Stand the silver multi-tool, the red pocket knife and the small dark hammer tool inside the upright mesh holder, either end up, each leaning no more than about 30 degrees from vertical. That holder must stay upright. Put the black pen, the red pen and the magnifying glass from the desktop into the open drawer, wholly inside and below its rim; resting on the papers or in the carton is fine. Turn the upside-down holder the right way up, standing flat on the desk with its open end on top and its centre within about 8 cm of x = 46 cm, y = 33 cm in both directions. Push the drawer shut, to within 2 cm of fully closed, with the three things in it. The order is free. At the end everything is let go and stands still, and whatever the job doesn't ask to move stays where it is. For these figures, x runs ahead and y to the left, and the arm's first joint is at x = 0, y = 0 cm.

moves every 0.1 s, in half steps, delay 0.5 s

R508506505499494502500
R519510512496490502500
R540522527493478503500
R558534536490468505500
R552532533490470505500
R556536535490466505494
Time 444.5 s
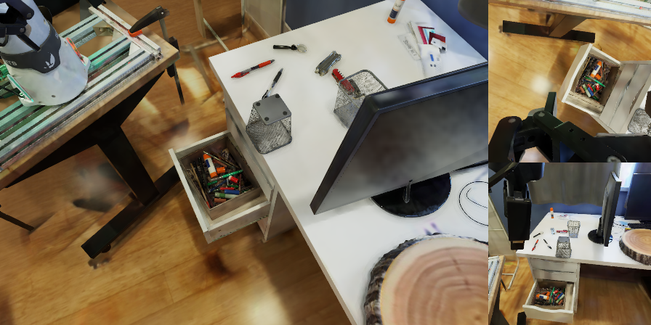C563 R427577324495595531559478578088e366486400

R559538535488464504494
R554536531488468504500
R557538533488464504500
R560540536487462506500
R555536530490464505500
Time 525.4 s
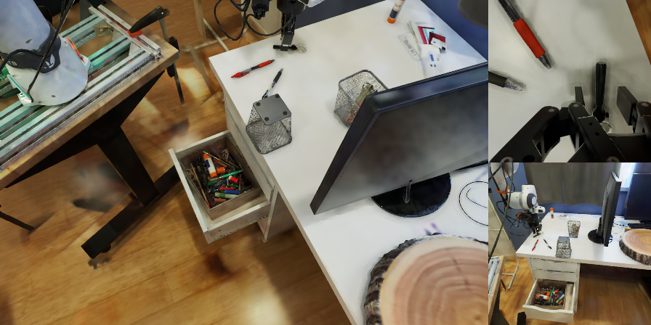C563 R532665435498600499507501600040e458519399

R510508506
R510506506
R508506505
R508506505
R507506504
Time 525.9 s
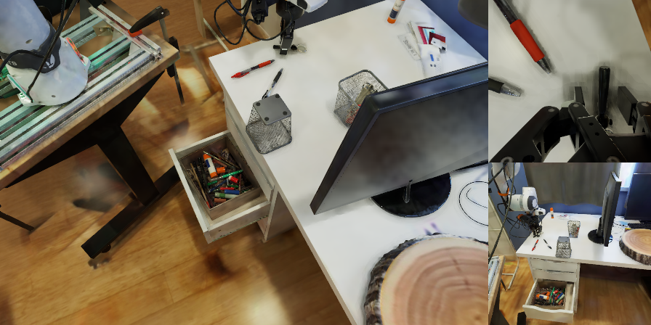C563 R532668435498600499507501600040e459521399

R505506503
R505506503
R505506503
R505506503
R505504503
R503504502
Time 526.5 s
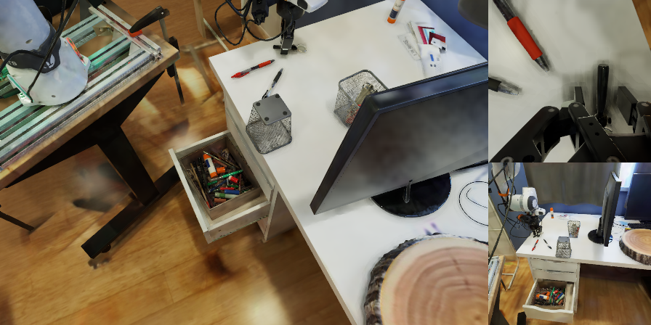C563 R533668435499600500507501600040e459521399

R502502501
R503502499
hold
hold
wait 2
R502500501500498500461
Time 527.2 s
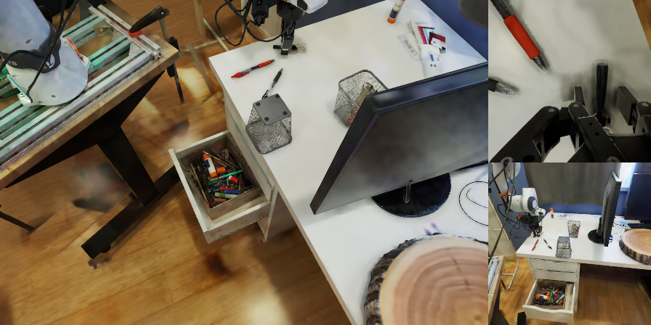C563 R533669436500600500507500600040e459522399

R502500501500498500461
R500500500500498500463
R497502501499498502473
R497502501499498502482
R497502501499498502491
R497502501499498502491
R496502500499498502491
R496502500
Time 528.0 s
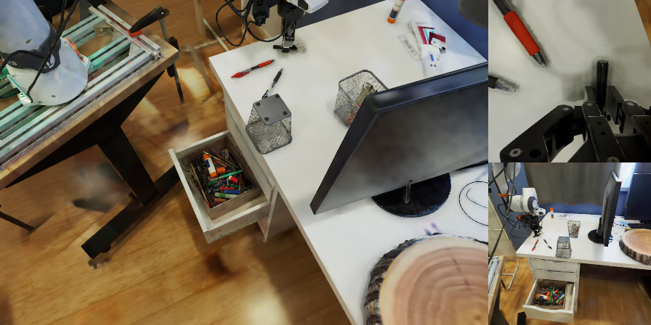C563 R534669436500600500507500600014e459522400

R496502500
R496502500
R496502500
R493480503
R493458507
R472432504
R453406499
R424416483
R399434469501504503491
R383458457501506506491
R402472464503506502491
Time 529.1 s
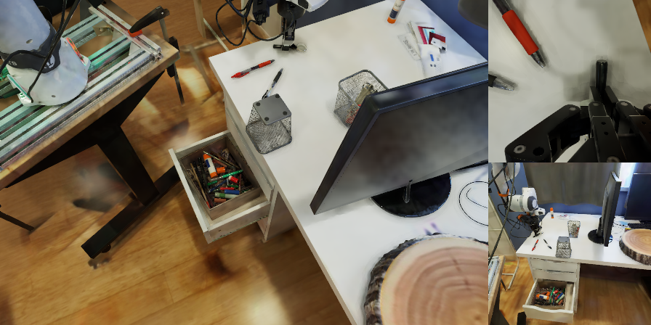C563 R534668436500600500505500600009e458521400

R404478461504508500491
R405478459504510500491
R397478457503510499491
R416474464504510498491
R412472463504510498491
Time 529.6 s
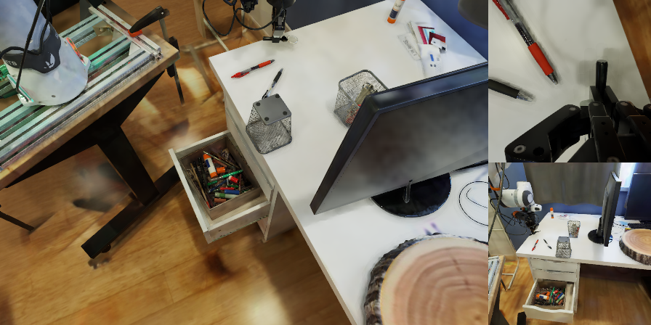C563 R524660434499600498503502600009e452511399

R410472460502510497491
R401474454501510498491
R417474462501508498491
R416474461502508497491
R414474460502508497491
